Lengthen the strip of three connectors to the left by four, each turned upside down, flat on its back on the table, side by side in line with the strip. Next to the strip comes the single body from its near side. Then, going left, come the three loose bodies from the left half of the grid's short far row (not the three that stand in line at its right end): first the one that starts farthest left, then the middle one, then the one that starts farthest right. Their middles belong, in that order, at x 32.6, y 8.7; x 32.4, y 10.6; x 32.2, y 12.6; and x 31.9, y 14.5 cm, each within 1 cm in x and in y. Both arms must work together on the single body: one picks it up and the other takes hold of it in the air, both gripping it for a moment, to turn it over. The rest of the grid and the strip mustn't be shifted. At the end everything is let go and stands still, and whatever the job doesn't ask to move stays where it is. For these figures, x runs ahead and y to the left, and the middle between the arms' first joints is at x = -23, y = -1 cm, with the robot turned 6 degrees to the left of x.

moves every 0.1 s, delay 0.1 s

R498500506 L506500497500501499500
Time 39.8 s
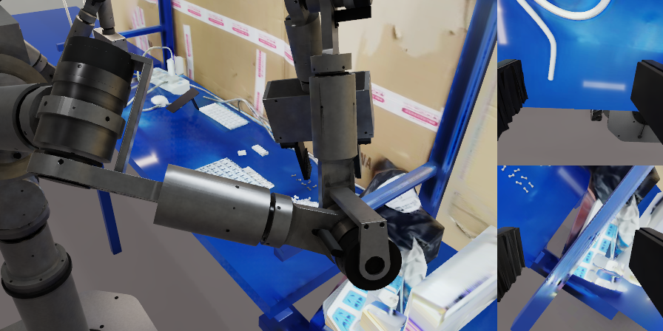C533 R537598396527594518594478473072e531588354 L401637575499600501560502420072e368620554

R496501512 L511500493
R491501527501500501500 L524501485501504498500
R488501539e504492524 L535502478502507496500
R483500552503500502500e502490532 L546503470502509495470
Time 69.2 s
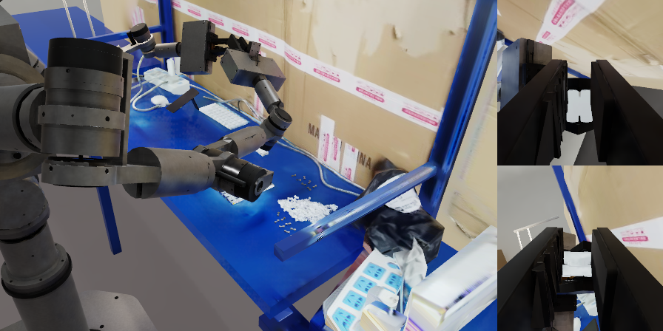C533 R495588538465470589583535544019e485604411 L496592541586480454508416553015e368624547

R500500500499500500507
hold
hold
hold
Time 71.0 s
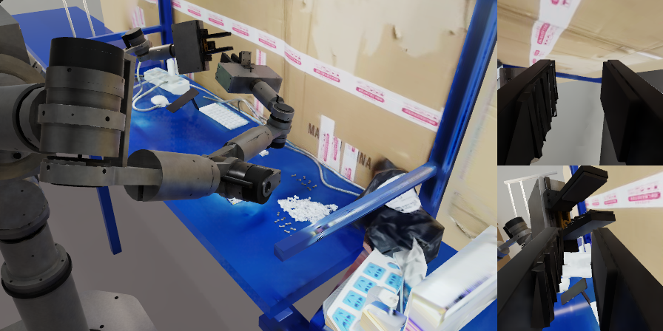C533 R488607538456502590589515544019e489606407 L490591551587470461479406527030e366627543

R502563489483496468500 L496488501523487479508
R510561484483495468500 L495487499523486479508
R520556480483496469500 L494488495523486478500e507501487
R527551477484496470500 L494488492523487478500e508500491
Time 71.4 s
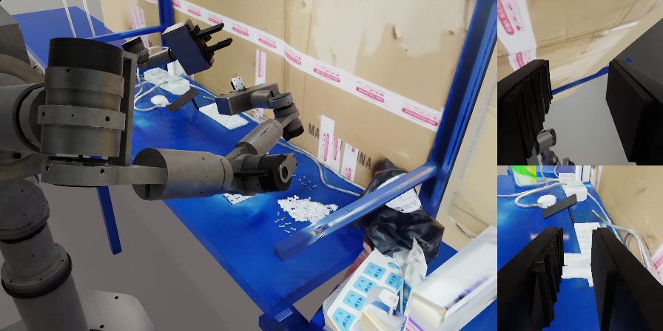C533 R491633531462546580586485549019e496605404 L488586550582455465447416485038e369628535

R527542479487497476500 L493490491524487479500
R524533483490498482500 L492490491524487478500
R515522489494498489500 L492492492521488481500
R508513495497499495500e495502502 L492492494518489483500
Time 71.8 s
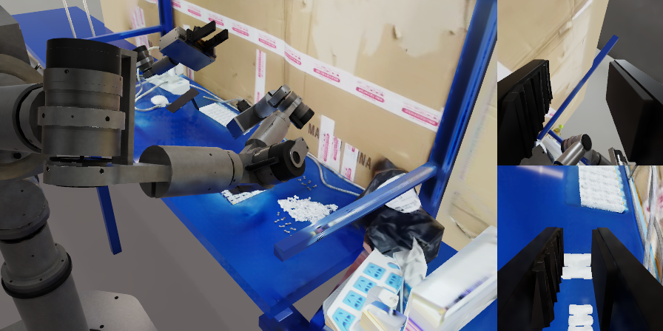C533 R501648524474566570578471556019e501603403 L484583546573444461432448447038e373627532

R503506498e493503502 L493495495513493487500
L496497497508495492500e499499508
L498499499504497496500e494500510
hold
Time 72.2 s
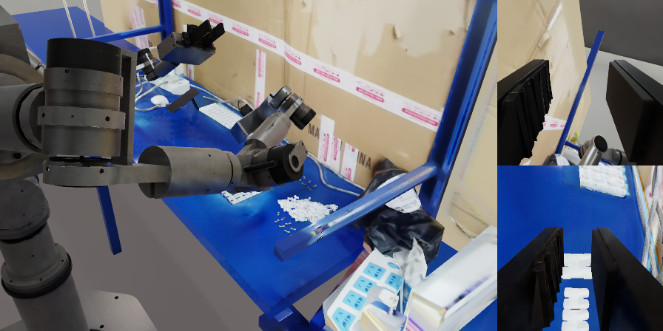C533 R502649523476568570577470556019e500603403 L482581544568439459431466436038e375627533

hold
hold
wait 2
R500501501
R501502501
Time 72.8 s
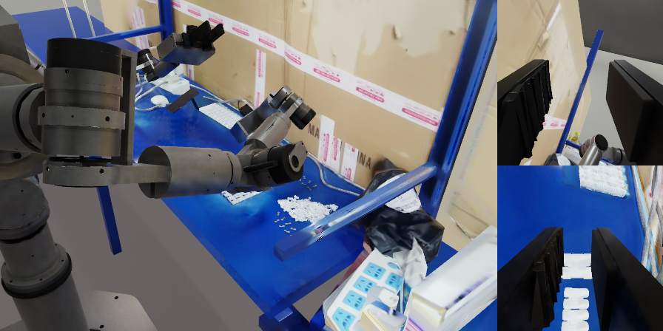C533 R502650523476568570577470556019e500603403 L482581544568439459431466436038e374627533

R502506502
R502510503
R501512503
R501512502
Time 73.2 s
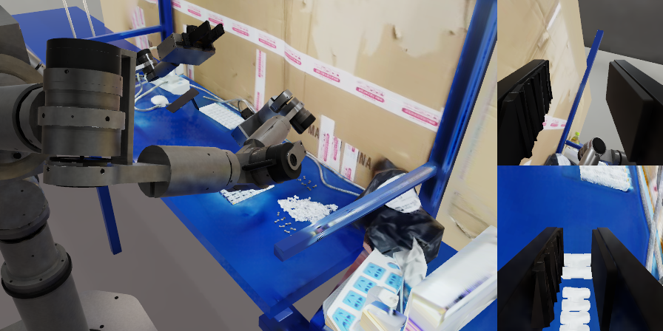C533 R503654524476568569577470556019e499603404 L482581544568439459431466436038e374627533

R500509501
R500505500
R500502500
Re495502501
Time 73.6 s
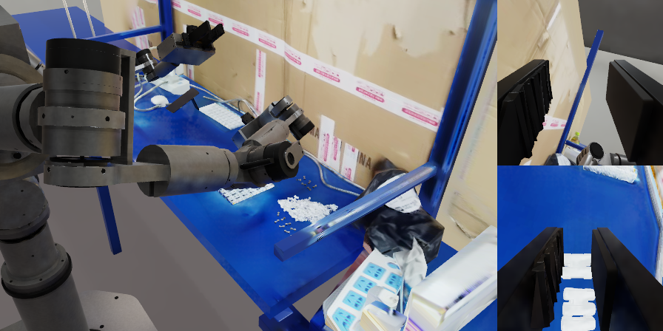C533 R503656524476568569577470556019e498603405 L482581544568439459431466436038e374627533

Re495502501
hold
hold
hold
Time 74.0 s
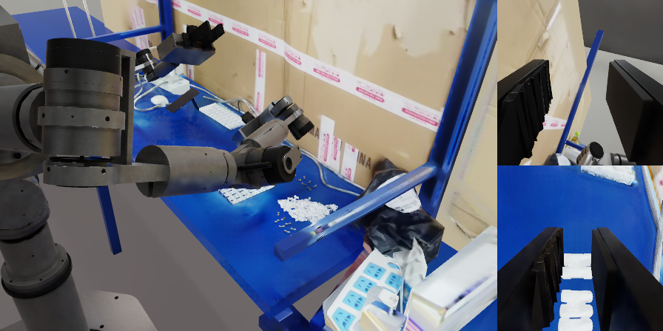C533 R503655525476567570577470556019e497603405 L482581544568439459431466436038e374627533

hold
R500501499
R501502498
R502502497
R502501497
R502501499500501500514 Le495500508
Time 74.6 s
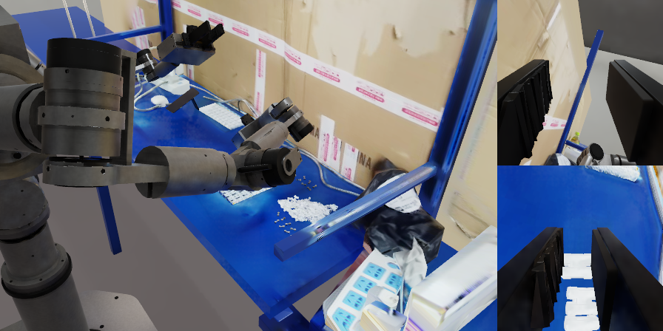C533 R503657524475568569577470557019e497604405 L482581544568439459431466436038e374627534

R501500500500500500510 Le495500508
hold
hold
hold
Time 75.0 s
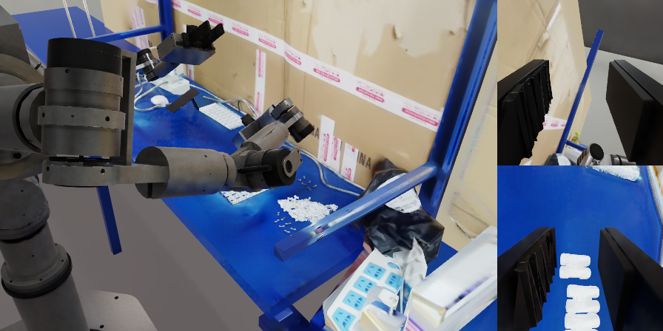C533 R503657524475567570577470556029e497604405 L482581544568439459431467436038e373627535

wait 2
R500496500
R500492500
R502486502499506501500
R505481503498511502500
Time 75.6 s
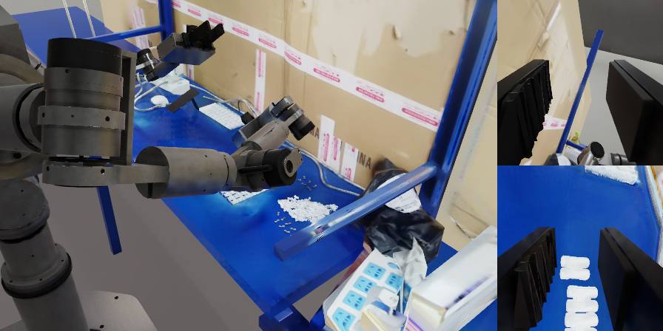C533 R503653524477568570580472553029e497604404 L482581544568439459431467436038e372627536

R508485502497518504514 Le495499508
R511490501495524505514e490507499 Le494499510
R512494496494528506500e487509499
R511494492495532508500
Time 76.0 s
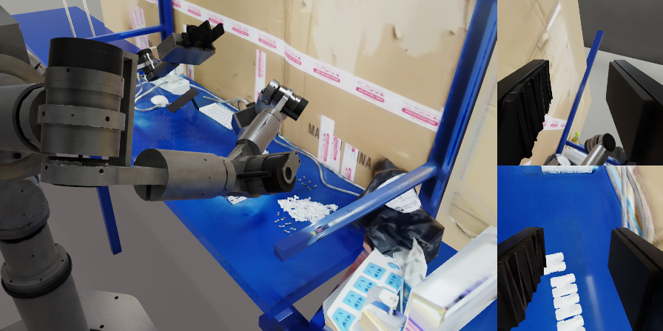C533 R510648523500573569597483518043e495606403 L482581544568439459431466436038e371627538

R510496485494533507500
R508497480493533508500
R504497474494533508500
R500497470494533507500 Le495499508
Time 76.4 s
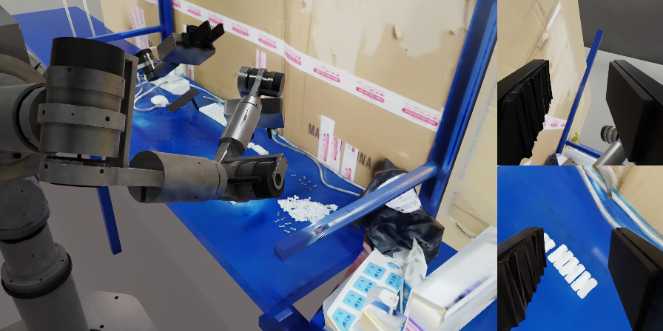C533 R513648513523581554594495468043e489609404 L482581544568439459431467436038e371626539

R494498465494533507500 Le494499510
R489497462494533508500
R486500465495528507500
R485502469495524505500
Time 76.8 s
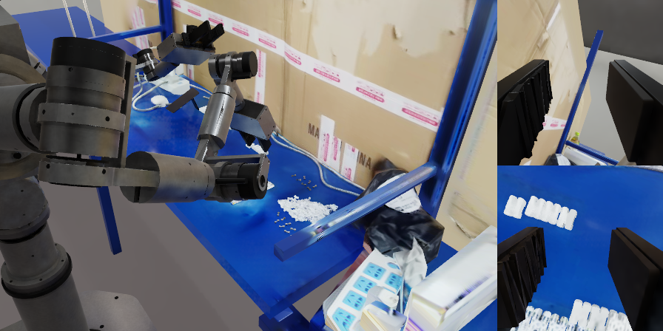C533 R509647499533587535573500432043e483610406 L482581544568439459431467436038e370626540

R488506479497517504500
R491507488499510503500
R495505493499505501500e504500499 Le497499507
R499502498e509498499 Le496498508
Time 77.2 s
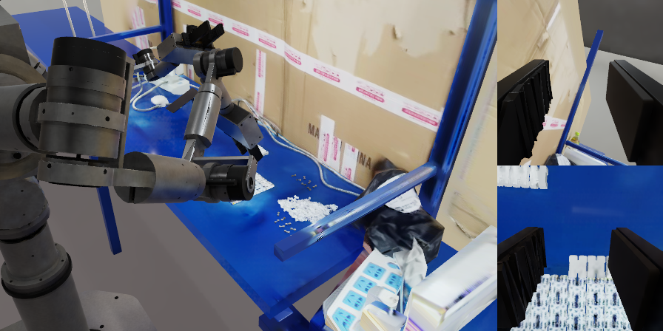C533 R504650492535590526560500420043e480611407 L482581544568439459431467436038e369626541

hold
hold
hold
hold
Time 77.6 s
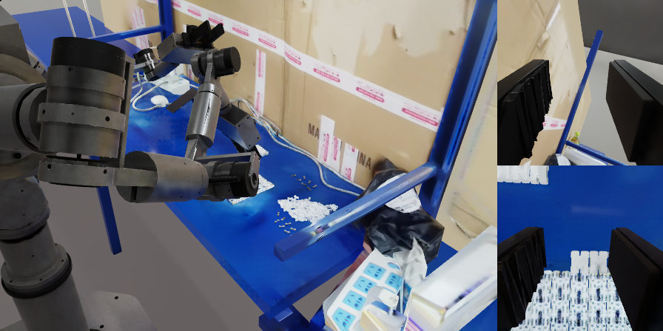C533 R505650492535590526560500420043e481610407 L482581544568439459431467436038e369626542

R500503501500500500460
R500505501500501500460
R500509501500501500484
R499514501500501500500
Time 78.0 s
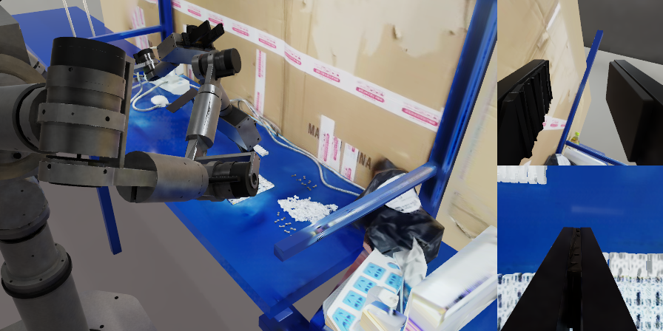C533 R506652492536590526559500419000e481611406 L482581544568439459431467436038e369626542

R499516500
R500516499e505502496
R500511499e507501497
R501506499
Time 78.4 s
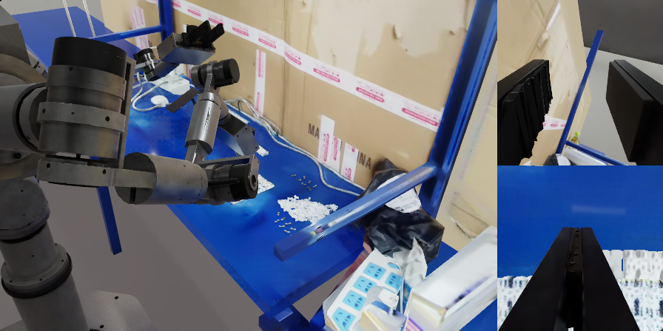C533 R504657493535590526559500419000e481612406 L482581544568439459431467436038e369626542

R503503502
R504501503
R507501506
R510501508
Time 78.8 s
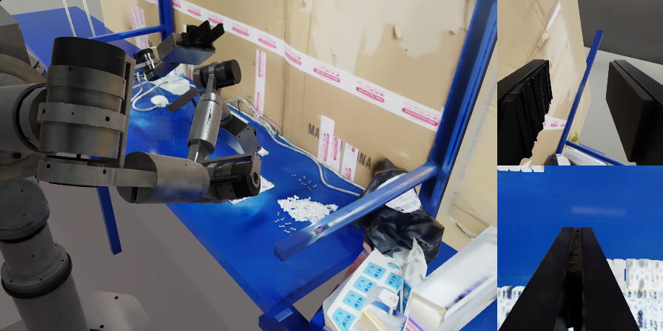C533 R506657495536590527559501419000e482611406 L482581544568439459431467436038e369626542

R509500506
R505500503
R502494501
R501488499
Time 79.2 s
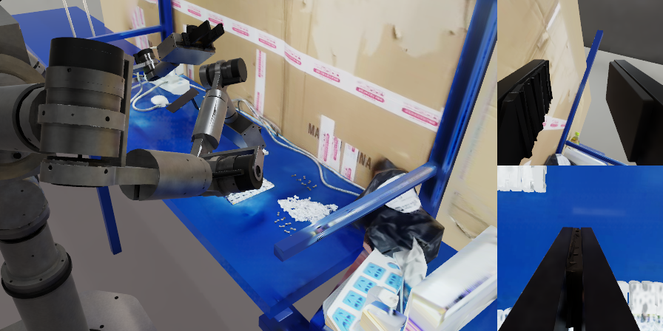C533 R509657496535590525558500419000e483609408 L482581544568439459431467436038e369626542

R502489498500500500536
R502491498500500500536
R501495499500500500518
hold
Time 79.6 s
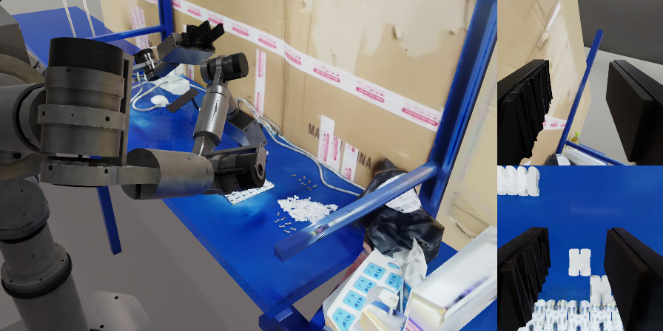C533 R509654495536590525558500419037e484608408 L482581544568439459431467436038e369626542

hold
hold
R501503500500500500489
R502505500500500500489
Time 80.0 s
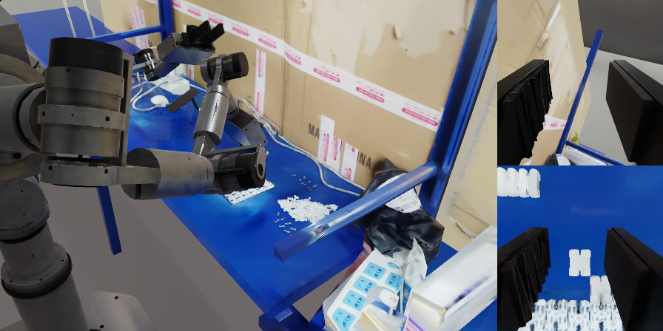C533 R509654495536590526558500419029e484608408 L482581544568439459431467436038e369626542

R502509500
R502514500
R502512500
R501507499
